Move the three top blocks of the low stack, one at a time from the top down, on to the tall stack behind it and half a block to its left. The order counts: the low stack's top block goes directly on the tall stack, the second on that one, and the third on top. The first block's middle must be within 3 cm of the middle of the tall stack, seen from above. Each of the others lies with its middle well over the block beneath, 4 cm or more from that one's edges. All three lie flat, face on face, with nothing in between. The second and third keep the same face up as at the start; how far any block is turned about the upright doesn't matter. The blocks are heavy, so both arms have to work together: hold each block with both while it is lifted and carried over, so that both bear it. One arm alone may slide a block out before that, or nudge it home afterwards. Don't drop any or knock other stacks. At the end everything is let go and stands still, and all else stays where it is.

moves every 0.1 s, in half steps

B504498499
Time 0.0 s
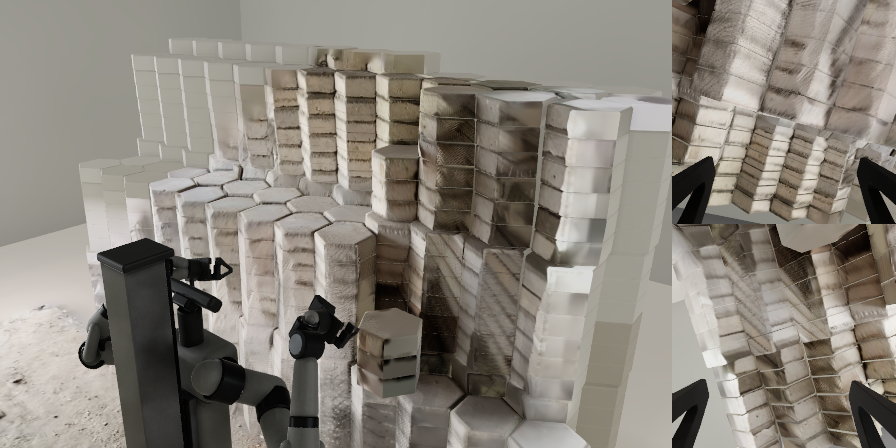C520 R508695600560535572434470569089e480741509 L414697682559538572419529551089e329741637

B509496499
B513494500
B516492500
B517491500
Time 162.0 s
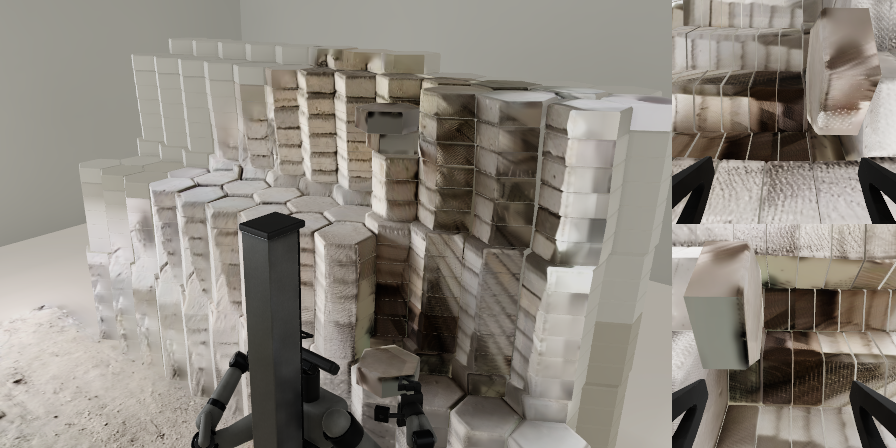C520 R550776641481501598500400501090e512832550 L483776698600500496500600500091e399832646

B481501501
B481501501
B481501500
B482501500
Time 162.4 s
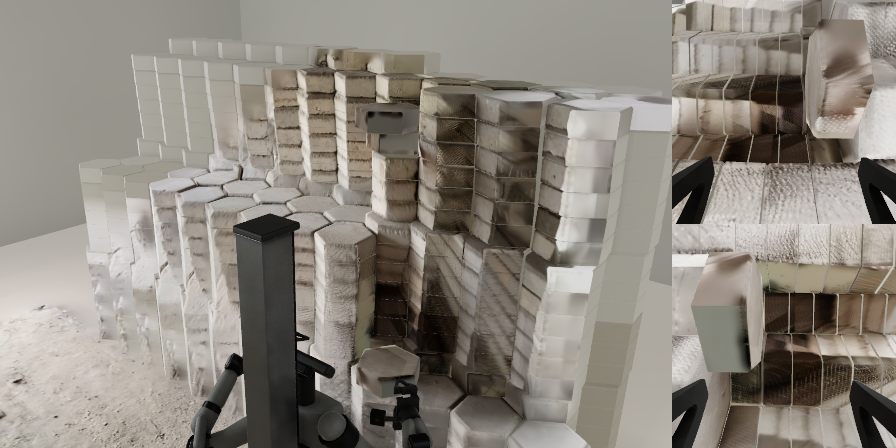C520 R547776637481501598500400501090e509832546 L479776695600500496500600500091e396832643

B482501500
B482501500
B481501500
B481501500
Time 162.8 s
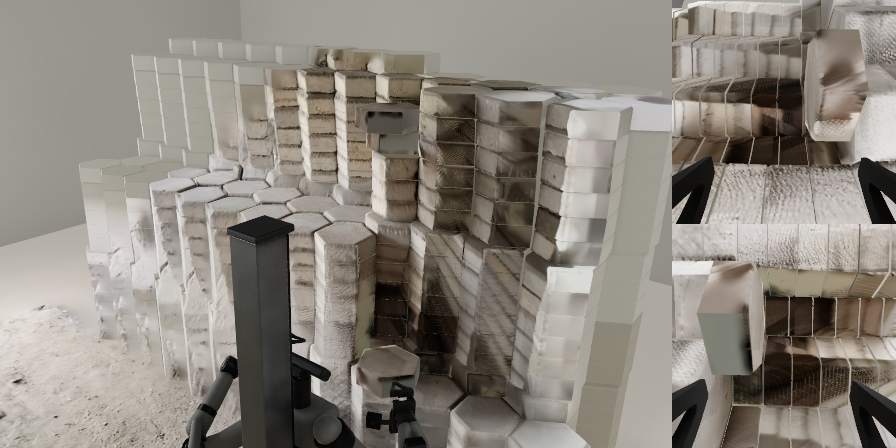C520 R544776633481501598500400501090e506832543 L476776691600500496500600500091e393832639

B481501500
B481502500
B482502500
B482502500
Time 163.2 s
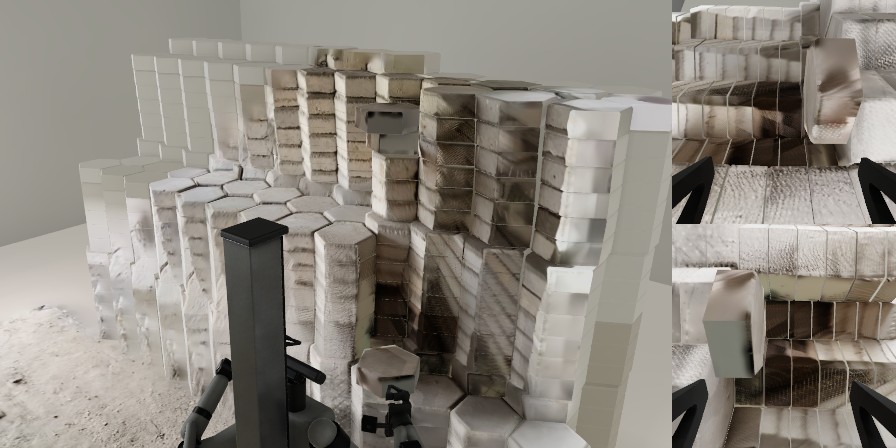C520 R541776630481501598500400501090e503832539 L473776687600500496500600500091e390832635

B482501500
B482501500
B481501500
B481501500
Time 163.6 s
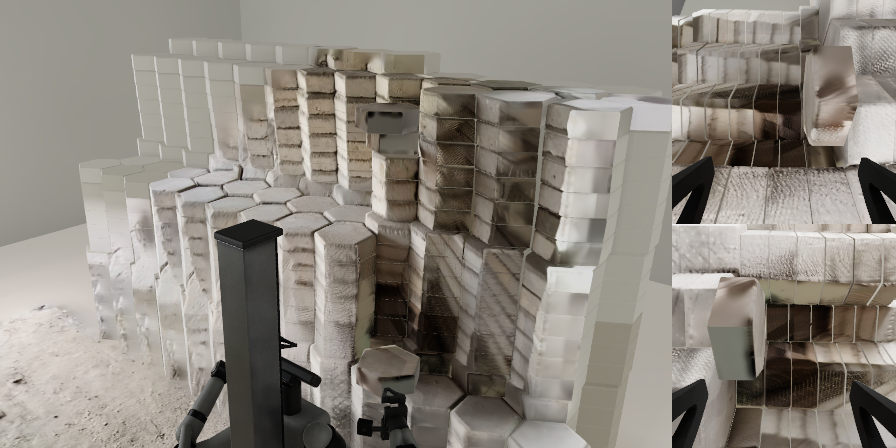C520 R538776627481501598500400501090e500832536 L470776684600500496500600500091e387832632

B481501500
B481501500
B482501500
B482501500
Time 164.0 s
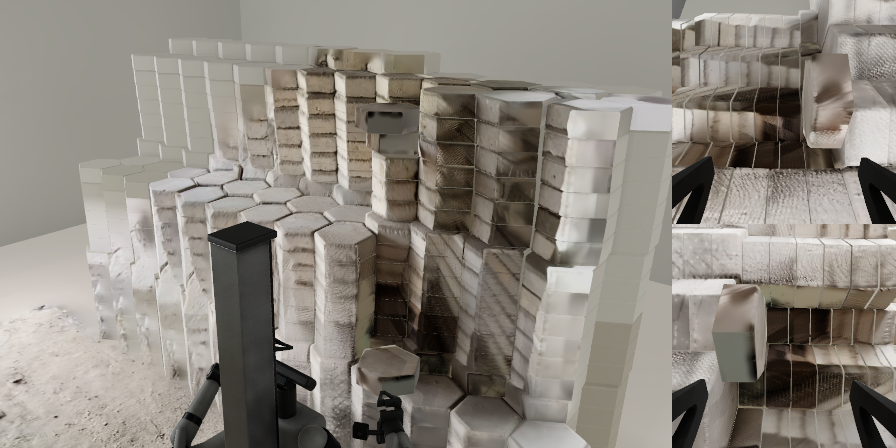C520 R534776622481501598500400501090e496832532 L467776680600500496500600500091e383832628

B482501500
B482501500
B481501500
B481501500
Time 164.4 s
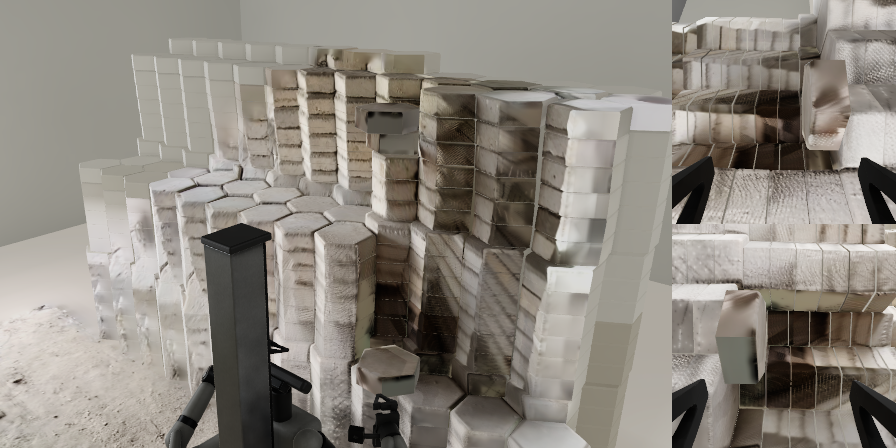C520 R532776619481501598500400501090e494832529 L464776677600500496500600500091e381832625

B481502500
B481502500
B482502500
B482501500
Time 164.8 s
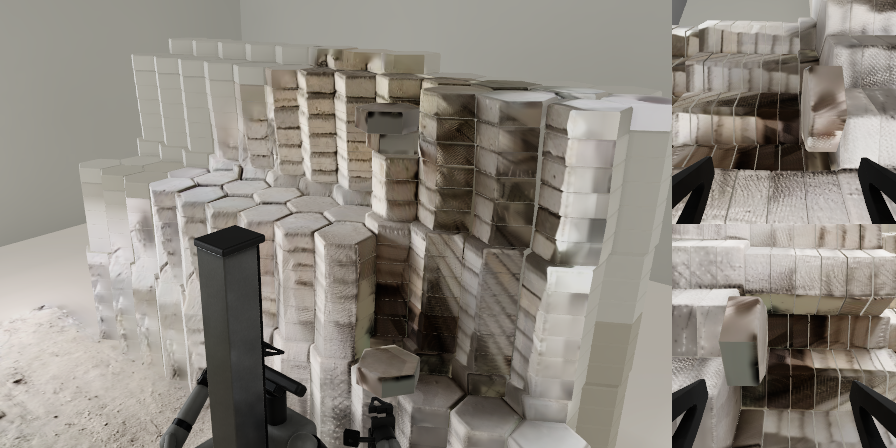C520 R528776615481501598500400501090e490832525 L460776673600500496500600500091e377832621

B482501500
B481501500
B481501500
B481501500
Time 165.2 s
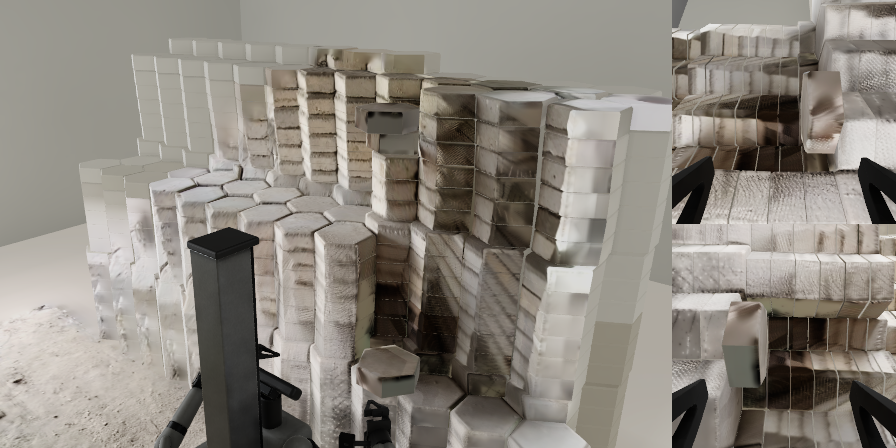C520 R525776612481501598500400501090e487832522 L458776670600500496500600500091e374832618

B481501500
B482501500
B482501500
B482501500
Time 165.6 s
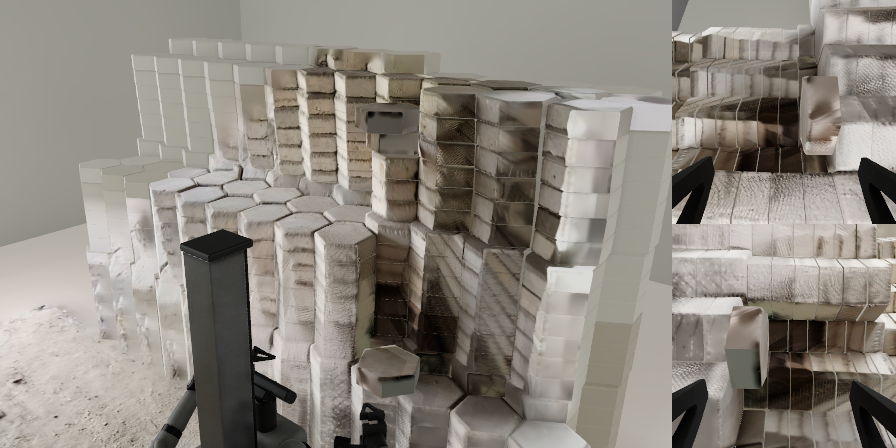C520 R522776608481501598500400501090e484832518 L454776666600500496500600500090e371832614

B482501500
B481501500
B481501500
B481501500
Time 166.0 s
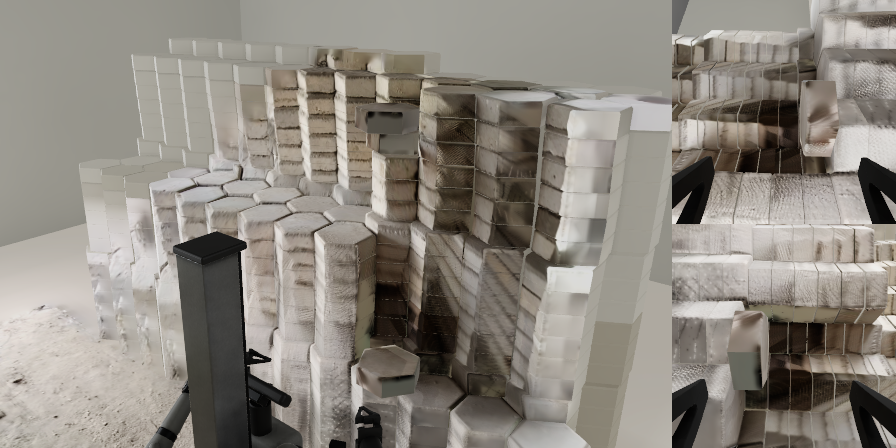C520 R519776605481501598500400501090e481832514 L452776663600500496500600500090e368832611

B486501500
B491501500
hold
hold
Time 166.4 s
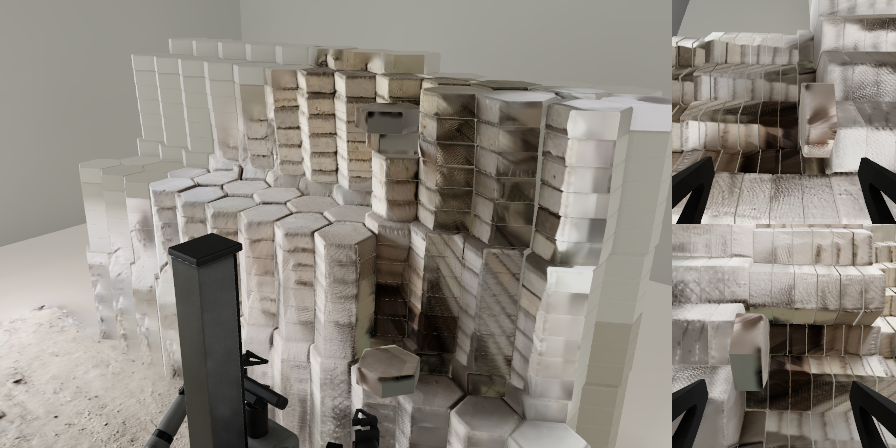C520 R517776602481501598500400501090e479832512 L449776660600500496500600500090e366832609

hold
hold
R515508508 L511508528500498500500
R533512517500496500500 L524514556500496500500
R541516520e557524520 L532516568500496500500
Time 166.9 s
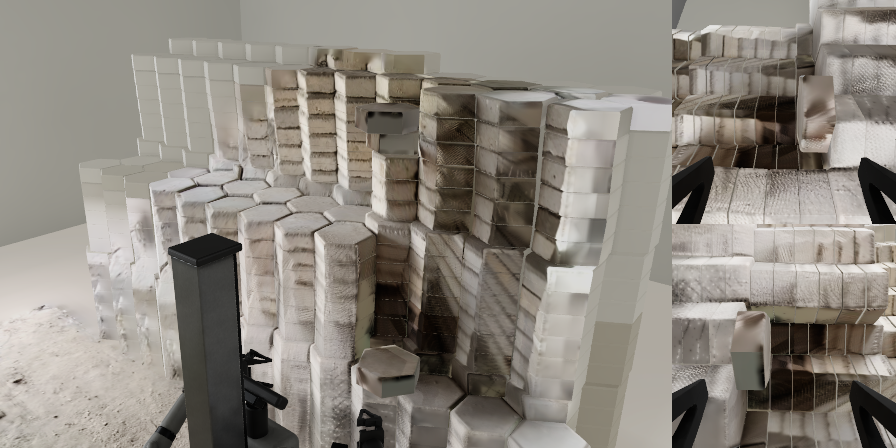C520 R520777604480501598501400501090e482832512 L452778665600500497500600499090e365832613

R522508513e535530525 L515506539e518526545
R520508517500500497500 L521508537502496499500e521528543
R528516529499496498500 L533512548502492499500
R533518532 L540514550500494500500
